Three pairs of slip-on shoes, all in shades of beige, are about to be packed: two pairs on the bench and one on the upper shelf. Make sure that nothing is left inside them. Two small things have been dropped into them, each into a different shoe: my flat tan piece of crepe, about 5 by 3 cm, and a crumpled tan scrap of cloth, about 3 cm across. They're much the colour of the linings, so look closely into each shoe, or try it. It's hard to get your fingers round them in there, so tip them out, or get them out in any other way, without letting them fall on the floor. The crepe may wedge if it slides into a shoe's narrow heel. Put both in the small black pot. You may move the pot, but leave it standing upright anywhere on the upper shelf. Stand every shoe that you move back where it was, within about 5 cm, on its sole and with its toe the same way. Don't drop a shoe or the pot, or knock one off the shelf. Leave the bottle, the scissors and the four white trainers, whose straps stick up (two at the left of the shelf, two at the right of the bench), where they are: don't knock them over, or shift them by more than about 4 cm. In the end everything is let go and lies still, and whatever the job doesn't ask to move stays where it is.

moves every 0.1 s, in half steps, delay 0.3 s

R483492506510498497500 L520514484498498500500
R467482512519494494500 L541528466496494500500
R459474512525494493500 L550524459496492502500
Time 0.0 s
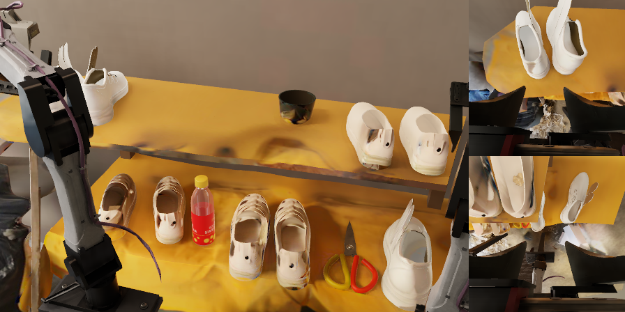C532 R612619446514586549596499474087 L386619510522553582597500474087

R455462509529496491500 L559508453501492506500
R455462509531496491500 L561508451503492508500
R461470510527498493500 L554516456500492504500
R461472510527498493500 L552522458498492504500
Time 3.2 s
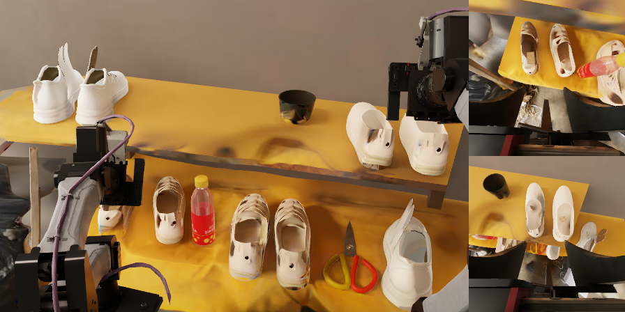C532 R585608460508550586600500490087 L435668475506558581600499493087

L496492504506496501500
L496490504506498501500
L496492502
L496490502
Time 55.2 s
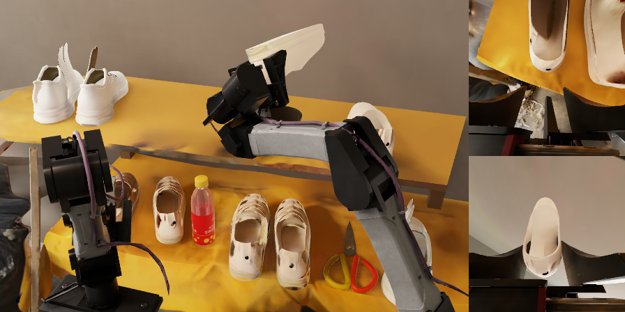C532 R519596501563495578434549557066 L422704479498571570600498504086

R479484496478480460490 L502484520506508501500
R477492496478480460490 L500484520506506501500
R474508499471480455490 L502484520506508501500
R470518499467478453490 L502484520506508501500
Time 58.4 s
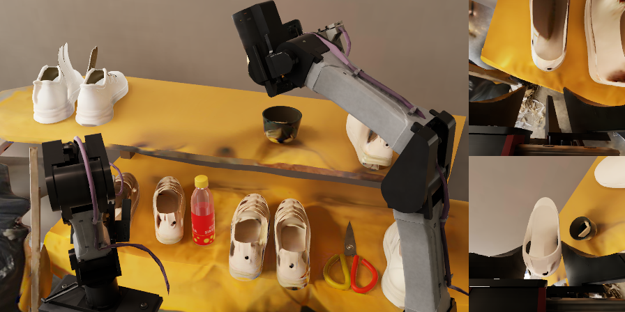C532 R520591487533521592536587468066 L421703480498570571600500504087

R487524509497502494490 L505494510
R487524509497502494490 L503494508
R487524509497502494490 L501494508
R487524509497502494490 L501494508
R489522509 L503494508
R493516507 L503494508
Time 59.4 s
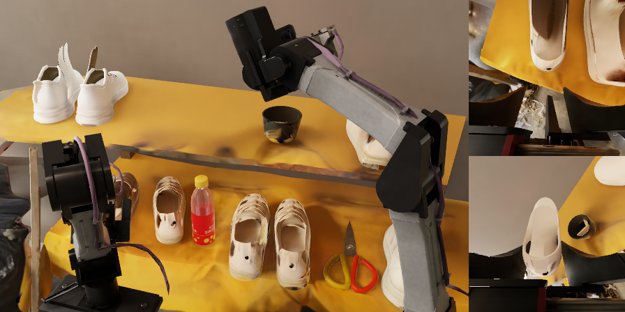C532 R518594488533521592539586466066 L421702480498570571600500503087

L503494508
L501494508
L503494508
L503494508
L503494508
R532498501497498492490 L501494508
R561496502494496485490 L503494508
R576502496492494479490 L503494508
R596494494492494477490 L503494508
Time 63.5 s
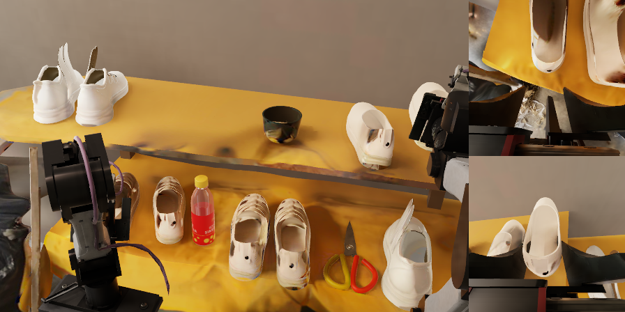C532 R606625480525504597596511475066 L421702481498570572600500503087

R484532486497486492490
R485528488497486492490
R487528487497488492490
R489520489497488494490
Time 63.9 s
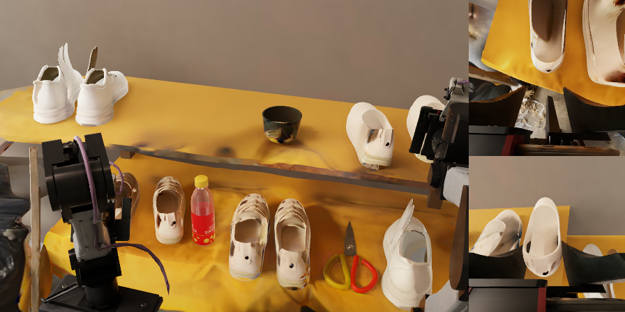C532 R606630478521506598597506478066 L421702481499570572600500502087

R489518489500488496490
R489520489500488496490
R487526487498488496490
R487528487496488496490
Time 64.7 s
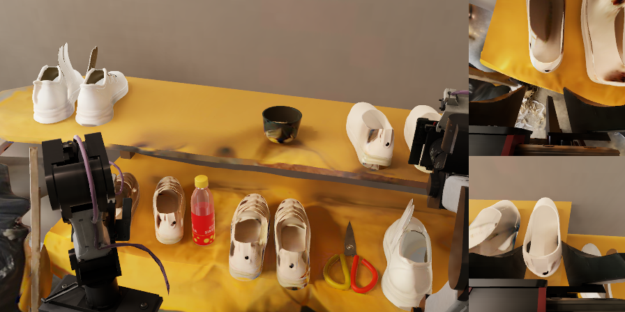C532 R606634478519507598598501481066 L422702481499570572600500501087

R489518491498492500490
R489518489498492500490
R489518489498492500490
R489518491498492500490
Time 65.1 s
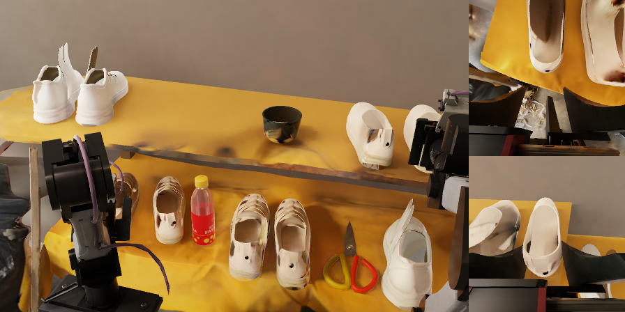C532 R606634478519506598598500481066 L422702481499570572600500501087

R489518491496492500490
R489518491496492500490
R489518491498492500490
R489518491498492500490
R489520491496492500490
R489520491496492500490
R489518491496492500490
R489518491496490500490
R489518491498490500490
R489518491498492500490
R489518491496492500490
R489518491496492500490
R489518491496492500490
R489518491496492500490
R489518491496492500490
R489518491496492500490
R489518491496492500490
R489518491496492500490
R491518493496494500490
R494518497496494500490
R494518497
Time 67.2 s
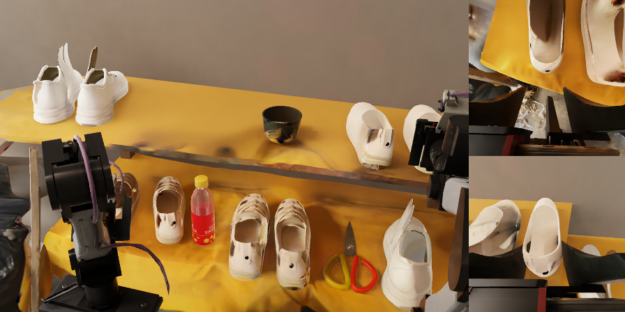C532 R605634477518505598598500482066 L422702481499570572600500501087

R494518497
R496516498
R496518498
R498518498496498502521
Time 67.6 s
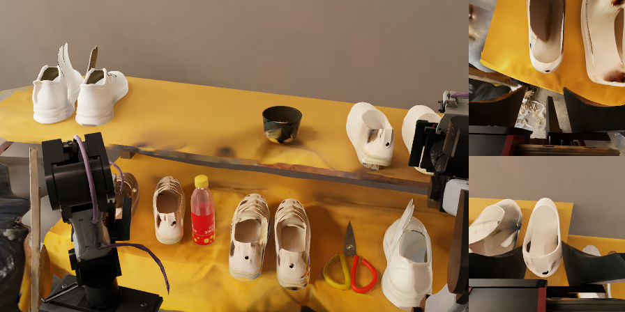C532 R605634477517505598599500483066 L422702481499570572600500501087

R500518498496498502521
R497506474494498503519
R493494450492498503500
R494492458494498503500
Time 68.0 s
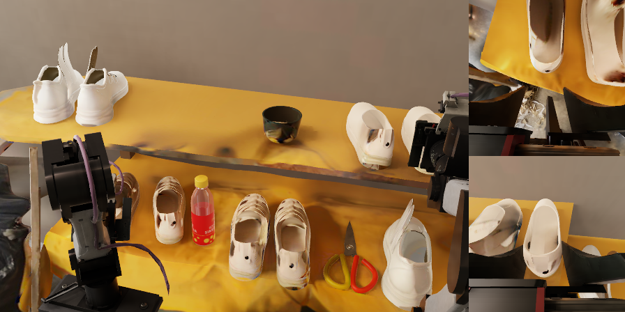C532 R605634477516506599599500484085 L422702481499570572600500501087

R492486463496498500500
R492500465490498503500
R492490463492498501500
R496482478
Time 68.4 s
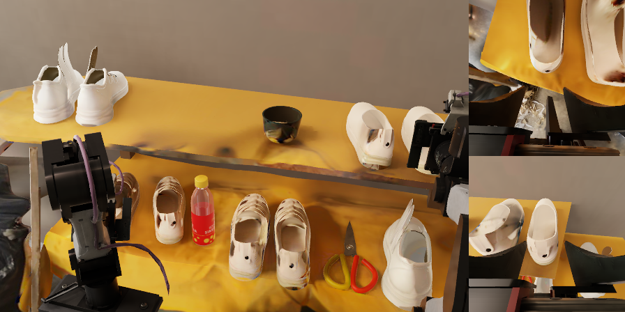C532 R604632469516508598599500484086 L422702481499570572600500501087

R496478484
R499480486
R498476484500500500500
R497472486500498500500
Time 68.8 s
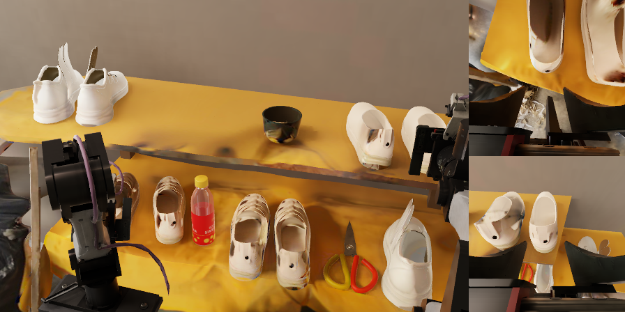C532 R603632463516512598599500484086 L422702481499570572600500501087

R497472488
R499470490
R499470490
R497472492502500500500
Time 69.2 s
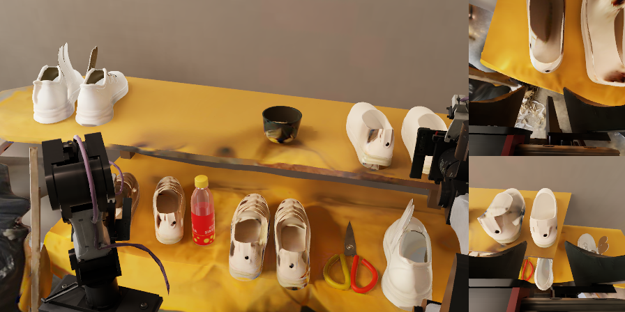C532 R602632460516514598599500484086 L422702481499570572600500501087

R498474498
R500476502
R500478504
R500480504
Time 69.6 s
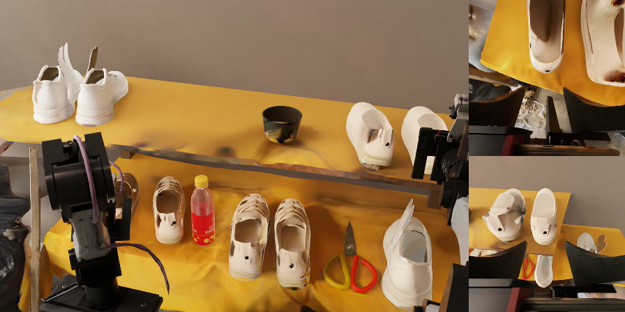C532 R602630458516514598599500484086 L422702481499570572600500501087

R500480504
R500480504
R500480504
R500484502
R500494502
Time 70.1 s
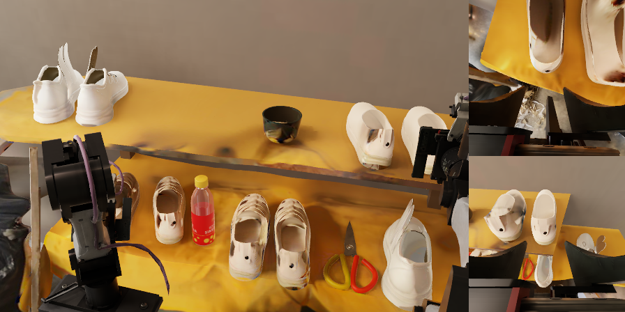C532 R602629458516514598599500484086 L422702481499570572600500501087

hold
hold
hold
hold
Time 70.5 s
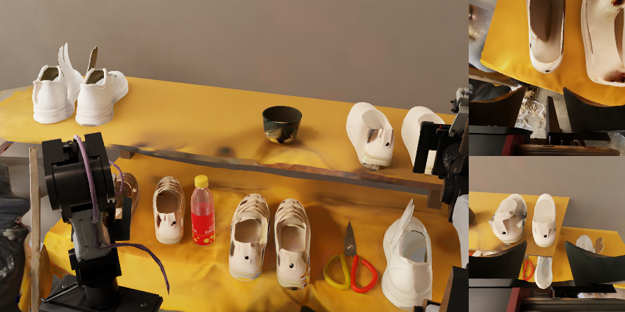C532 R602627458516512598599500484086 L422702481499570572600500501087

hold
hold
R500504502
hold
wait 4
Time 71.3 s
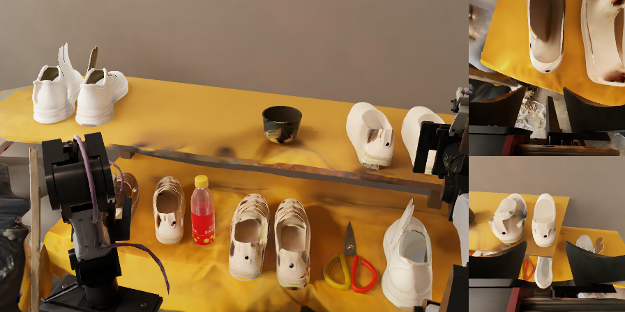C532 R602627458516512598599500484086 L422702481499570572600500501087

done
